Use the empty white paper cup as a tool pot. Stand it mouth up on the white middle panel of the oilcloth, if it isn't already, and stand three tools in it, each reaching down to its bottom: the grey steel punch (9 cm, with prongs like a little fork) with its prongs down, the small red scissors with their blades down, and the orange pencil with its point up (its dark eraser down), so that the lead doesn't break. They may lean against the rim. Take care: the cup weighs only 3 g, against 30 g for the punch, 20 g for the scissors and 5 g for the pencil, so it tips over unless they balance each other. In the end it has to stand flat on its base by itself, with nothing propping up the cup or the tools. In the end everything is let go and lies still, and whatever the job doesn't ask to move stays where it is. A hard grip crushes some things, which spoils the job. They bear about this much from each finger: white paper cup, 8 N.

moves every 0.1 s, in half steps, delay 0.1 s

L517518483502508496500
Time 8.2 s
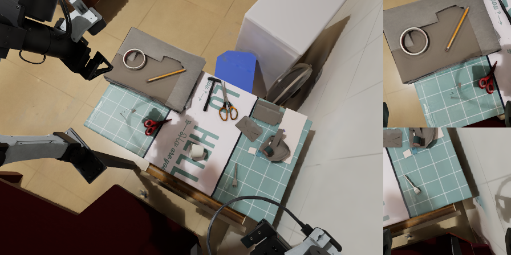C577 R544628217533589531569500428098 L436628327531590529571498430098

L532538466503516490500
L545550452507522485500
L551540451511522477500
L558530455514522472500
L561528458513522471500
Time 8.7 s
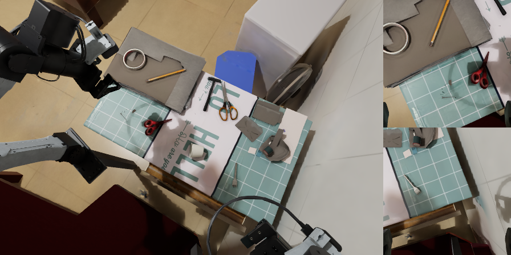C577 R544628217533589531569500428098 L441639318536590525562497422098

L562530457512522472500
L562532457512520472500
L561530455512520472500
L561530455510520470492
L561528455510520470492
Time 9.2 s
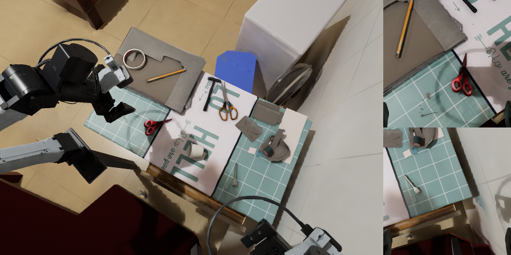C577 R544628217533589531569500428098 L450651307549585521548494412097

L561528455510520470495
L561526455509520468493
L562526457509520468494
L564524458509520468500
L566524459509520468494
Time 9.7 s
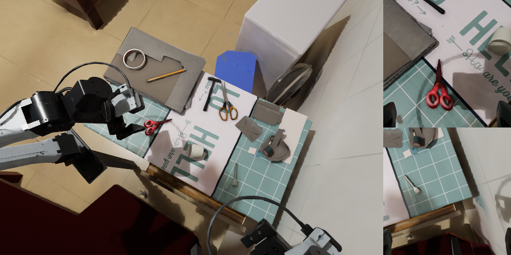C577 R544628217533589531569500428098 L459663295560579514532493406085

L568522460509520468494
L569520462511518467500
L573522464511518467494
L576526464510520466494
L576524469510520466500
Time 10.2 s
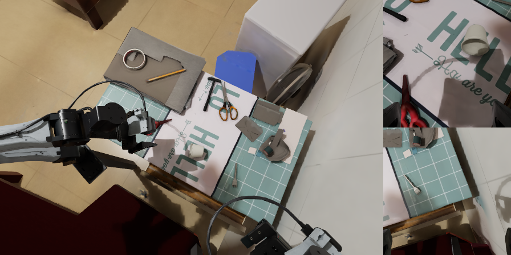C577 R544628217533589531569500428098 L468675285570572505515493401076

L580520471510520463500
L586514472510522463500
L587506473510524460500
L572488480508520464500
L565480484508520464500
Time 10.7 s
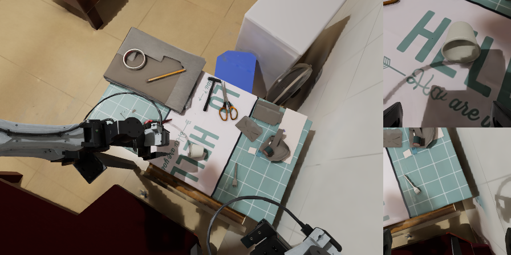C577 R544628217533589531569500428098 L479689279575566498503495400075

L559476486508518467500
L552490487507518472500
L544492485505516476500
L539486486505516476500
L535482487505514479500
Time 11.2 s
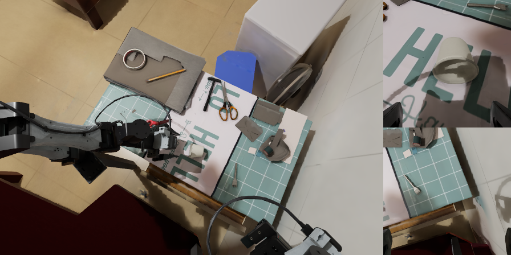C577 R544628217533589531569500428098 L487692278581559494495497400075

L531484488503512480500
L529486489504512482500
L529488489503512483500
L529486489504512485500
L526480491504510485500
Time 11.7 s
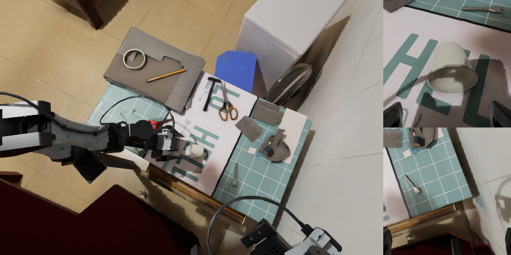C577 R544628217533589531569500428098 L489694277583555491490498400075

L524476495504508485500
L521474495502506486500
L519478496502506489500
L516480495503506490500
L516480495501506492500
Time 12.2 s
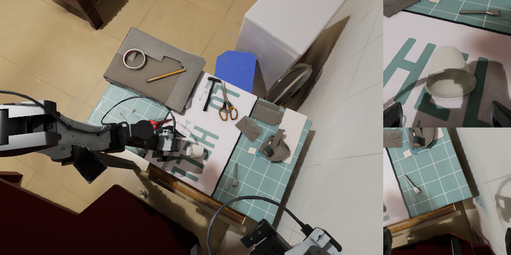C577 R544628217533589531569500428098 L491693276584553490488499401075

L515484497501504492500
L508490497
L503496498
hold
hold
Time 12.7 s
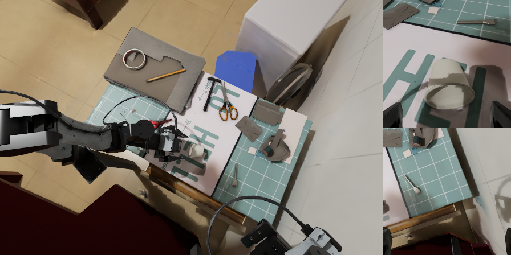C577 R544628217533589531569500428098 L493691276586550488487500401075

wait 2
L512512496
L524524492
L534530492501498502495
L535524497500496500495
L530510503500494497500
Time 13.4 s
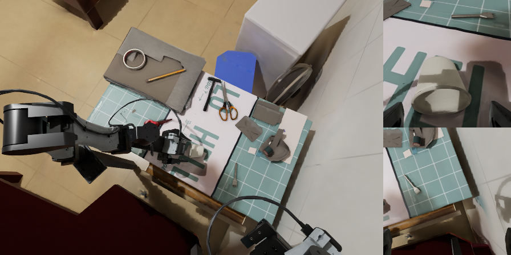C577 R544628217533589531569500428098 L496696274585552486484500401071

L525506507499492496500
L519508506500492497500
L519510506499492498500
L513506508499492498500
L513504508499492498495
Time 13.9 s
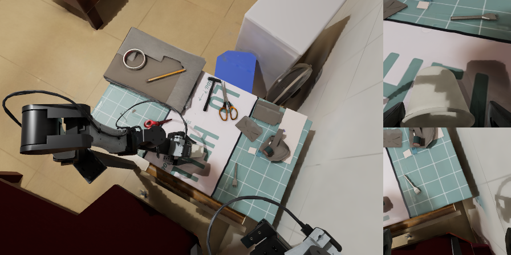C577 R544628217533589531569500428098 L500698273585550486484501401070

L513506508500492500495
L516510505498494501495
L512510506498494501500
L506508508498492501495
L500506507498492501495
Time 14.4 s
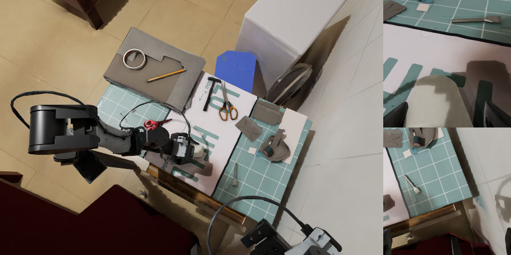C577 R544628217533589531569500428098 L503699272586550487484501401063

L500504507498492501500
L499504508498494501500
L499506508500494503500
L499506508500494503500
L499504506
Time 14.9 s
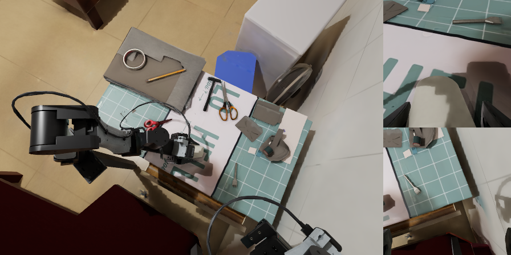C577 R544628217533589531569500428098 L503699272586549487485501401059

L498504504
hold
hold
hold
hold
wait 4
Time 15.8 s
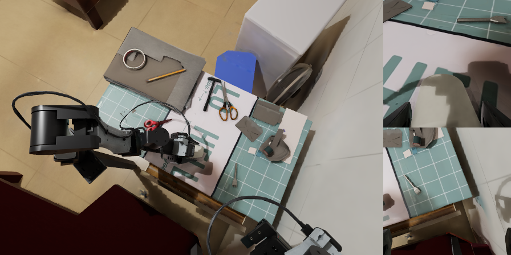C577 R544628217533589531569500428098 L503699273586550489487501401059

hold
hold
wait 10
R500500500500500500495
R500500500500500500495
hold
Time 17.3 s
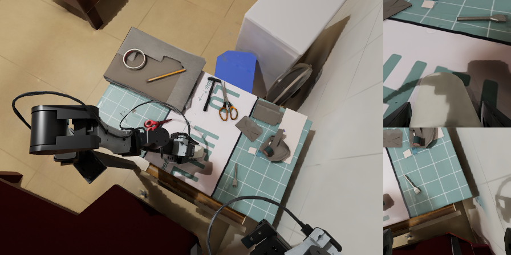C577 R544628217533589531569500428095 L503699273586550489487501401059

hold
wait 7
R500500500500500500495
R500500500500500500495
R500500500500500500495
hold
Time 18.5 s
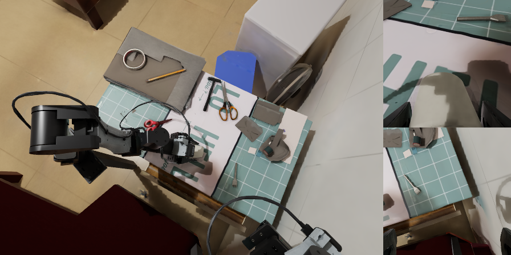C577 R544628217533589531569500428089 L503699273586550489487501401059

hold
hold
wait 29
L500500500500500500505
L500500500500500500505
hold
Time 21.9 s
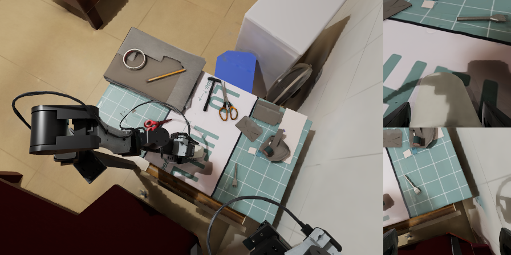C577 R544628217533589531569500428088 L503699273586550489487501401062

hold
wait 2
L500500500500500500495
L500500500500500500495
L500500500500500500495
hold
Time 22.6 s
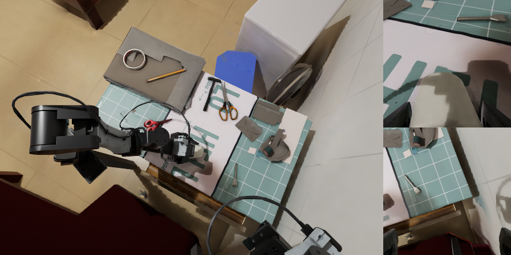C577 R544628217533589531569500428088 L503699273586550489487501401059

hold
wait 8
L500500500500500500505
L500500500500500500505
hold
hold
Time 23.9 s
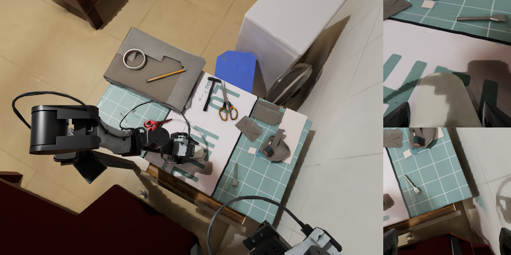C577 R544628217533589531569500428088 L503699273586550489487501401062

hold
hold
L500500500500500500495
L500500500500500500495
L500500500500500500495
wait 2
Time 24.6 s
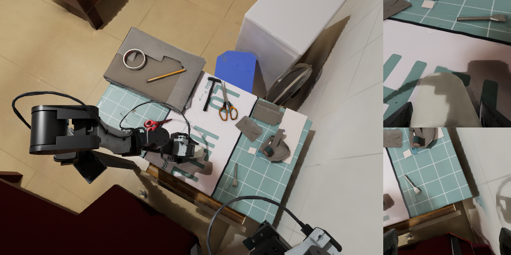C577 R544628217533589531569500428088 L503699273586550489487501401057

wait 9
L500500500500500500504
hold
hold
hold
hold
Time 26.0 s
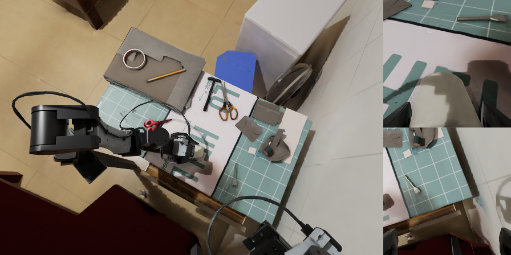C577 R544628217533589531569500428088 L503699273586550489487501401059

hold
L500500500500500500495
L500500500500500500495
L500500500500500500495
hold
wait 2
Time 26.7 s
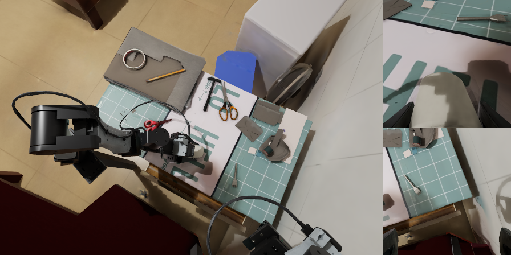C577 R544628217533589531569500428088 L503699273586550489487501401054

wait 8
L500500500500500500505
L500500500500500500505
hold
hold
hold
hold
L500500500500500500495
L500500500500500500495
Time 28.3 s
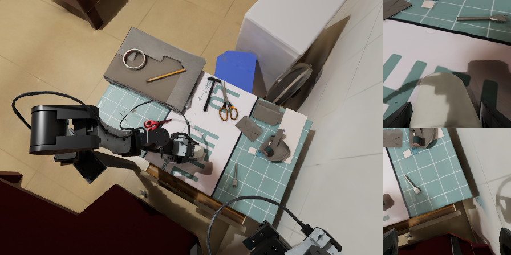C577 R544628217533589531569500428088 L503699273586550489487501401057

L500500500500500500495
hold
hold
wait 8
L500486500501502504500
L500474500504504509500
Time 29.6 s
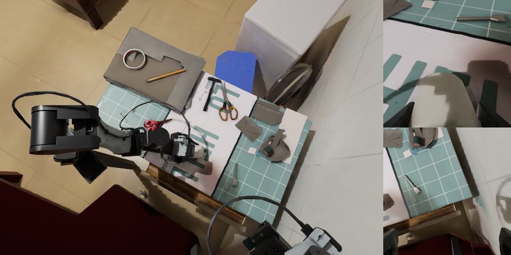C577 R544628217533589531569500428088 L503699273586551489487501401052

L497470500509508523500
L498478501516512535500
L490496500520516547500
L473520497523518558500
L458534496523518565500
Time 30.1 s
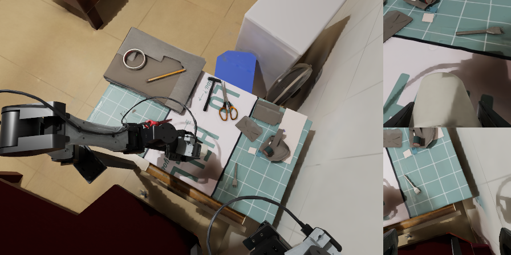C577 R544628217533589531569500428088 L506690274580559489482506402052

L449536498524518567500
L447528499526518565500
L446522500525518564500
L444522501525518564500
L441528504526518565500
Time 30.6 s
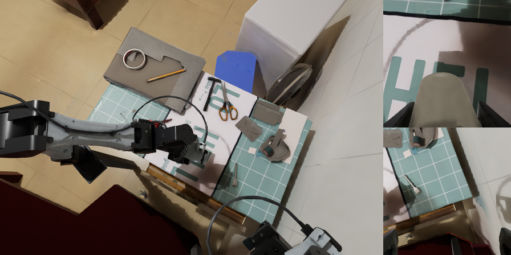C577 R544628217533589531569500428088 L503689273557582493470512405052

L436540505525518568500
L434542504525518571500
L432538505524518569500
L435530506524518567500
L440526507519512553500
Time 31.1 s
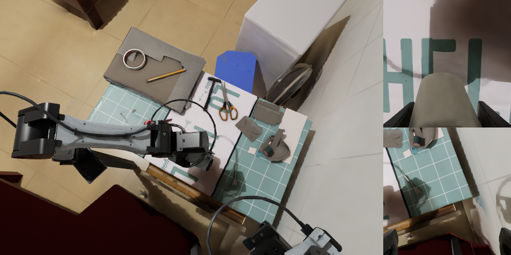C577 R544628217533589531569500428088 L499690272529596501456514411052

L443524507519512553500
L444522509520514557500
L452518508522516561500
L449516508523516565500
L443514510525516568500
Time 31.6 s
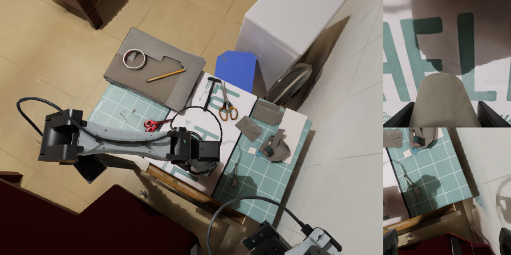C577 R544628217533589531569500428088 L497691272505599511446512417052

L441512511525516568500
L441510514519512556500
L441506514512508543500
L446502515509504533500
L459502512506504525500
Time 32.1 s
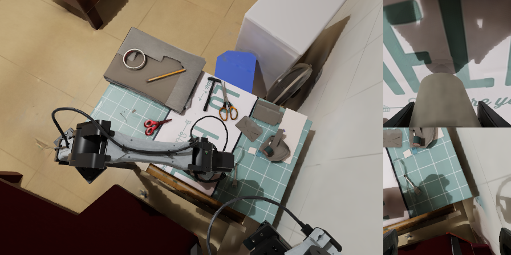C577 R544628217533589531569500428088 L495693272484596522438507422052

L468504511505502521500
L470506507503502520500
L475506506502502516500
L479504505501500512500
L485500503500500507500
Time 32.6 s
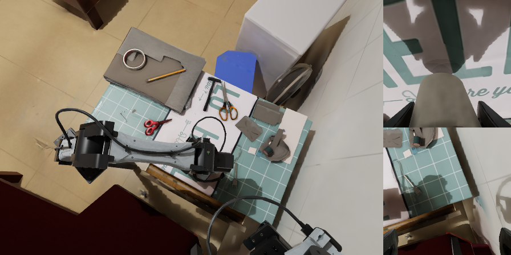C577 R544628217533589531569500428088 L492693273478595524436504423052

L491500502
L494502499
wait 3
L500510500
L500516500
L502522499
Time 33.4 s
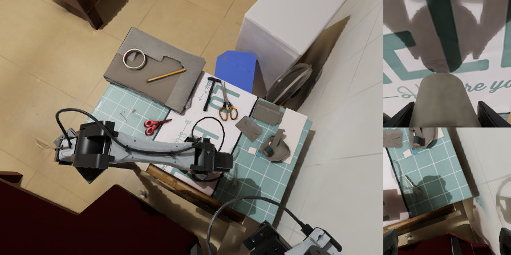C577 R544628217533589531569500428088 L490693273475594524436503423052

L502526499
L504520499
L504520499
L506520498
L506518498
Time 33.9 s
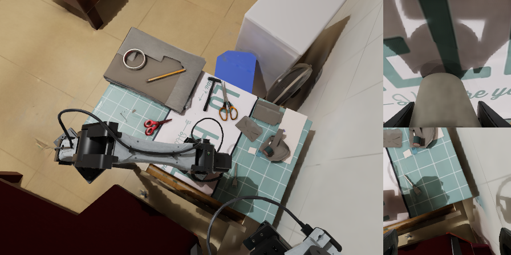C577 R544628217533589531569500428088 L490696273474594524436502423052

L504514499
L506510498
L504506499
L503506498
L503506498
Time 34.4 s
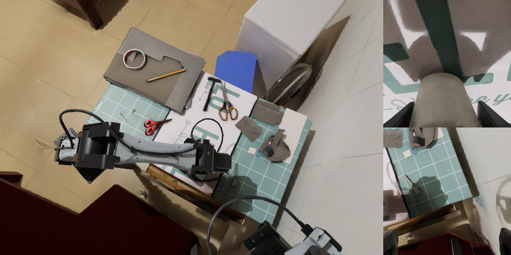C577 R544628217533589531569500428088 L490697273475594524436502423052

L502504499
hold
hold
hold
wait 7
L502500499500500500527
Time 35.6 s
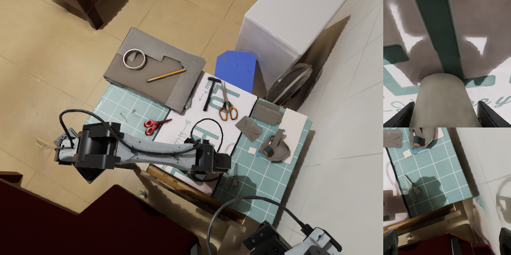C577 R544628217533589531569500428088 L490698273475594525436503423052

L502500499500500500527
L500498500500500500515
L496498501
L496498501
L494498499
L498482497
L501466494
L502456496496498495500
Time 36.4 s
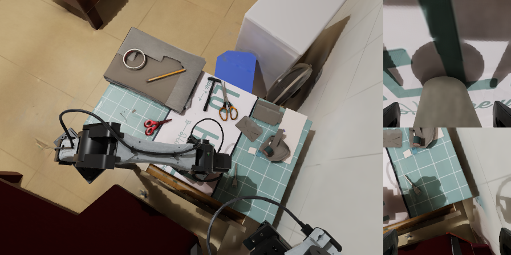C577 R544628217533589531569500428088 L491698273476594524436503423079

L504450499492496486500
L495450504485492473500
L492444506479490461500
L494438512476486451500
L502440516474486445500
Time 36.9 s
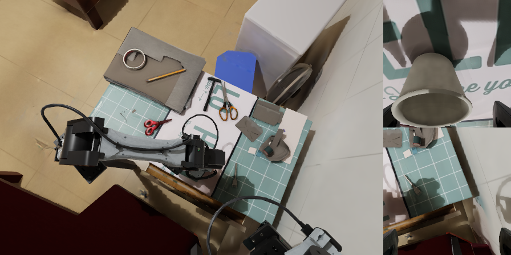C577 R544628217533589531569500428088 L486693273481597518439503421079

R497524520494494502500 L505448514477490448500
R493546538491488504500 L507454512479492451500
R493568555485484506500 L508458511481494454500
R494558546486486505500 L515466507486498463500
R495554551486484505500 L512462506486498463500
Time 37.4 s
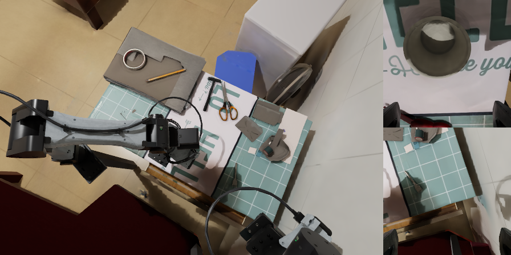C577 R543634221529591528572498431088 L479687277502600505448505415079

R495552554488482504500 L509460508484498462500
R490564564485478506500 L493456515483496460500
R492552550488482507500 L504456512490496465500
R491552552486482508484 L508456511488498464500
R487550554486480508484 L505460511487498462500
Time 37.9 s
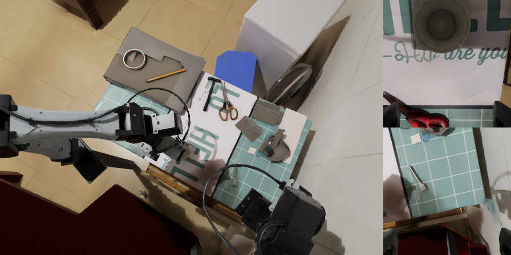C577 R543644230523595522579495439084 L475683280516599497452505412079

R484558566484476509491 L492460516484496462500
R487542554489480505500 L501460512490498465500
R489542553488480507480 L509456508490500463500
R489540555489478508480 L505458511487500462500
R486550565485474511490 L495458516485496459500
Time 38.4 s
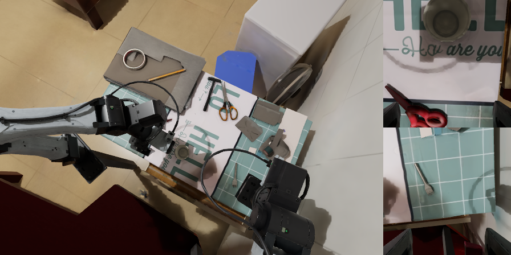C577 R542654240518597516585493448058 L470680282530595490457504410079

R483546545485478511500 L503458510491500464500
R481552539483476510480 L506458505490502463500
R480554537481474511480 L508460507489502461500
R481564546479472513490 L498460514486498458500
R478582538475470516492 L501456512487498455500
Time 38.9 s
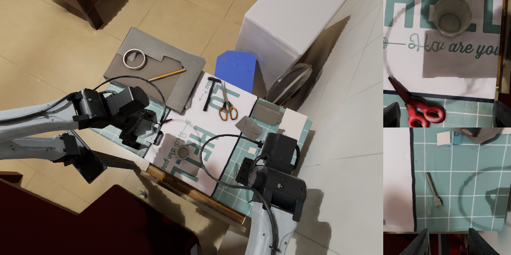C577 R542663251512599510592493460034 L465678285543589484463502407079

R478590528473470517492 L508454507489498454500
R479584518475472516500 L511456505490500455500
R480560510482478513500 L515460504493502463500
R478550501484480512500 L518462504494504465500
R480544497488484511500 L520466503497504465500
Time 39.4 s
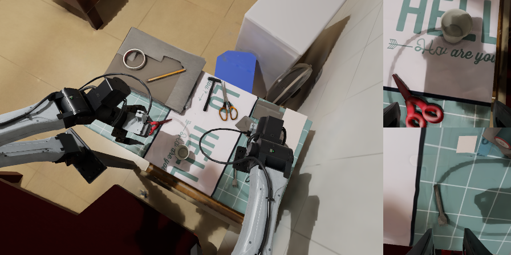C577 R541678258505600499597495475027 L462676287558579480469498405079

R483546497488484511500 L517468503498502467500
R484548499487486509500 L517466503500502470500
R484546495487488509500 L520464503502502472500
R485540493487490509500 L519466506501502474500
R485532496492492509500 L516470505501502477500
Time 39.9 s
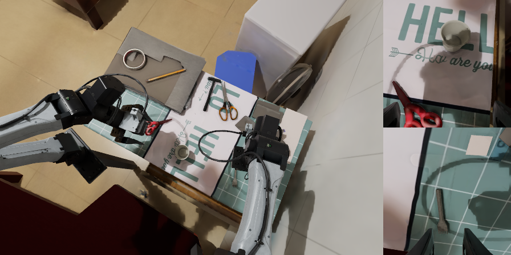C577 R541684258502600496598497481027 L462675287565572477470497405079

R485532496492492509500 L515470507501500477500
R485532496490492507500 L514470505501500477500
R485534493489492508500 L514472505502500479500
R484530492489494508500 L514470505503500480500
R484522492490494507500 L515470504504500482500
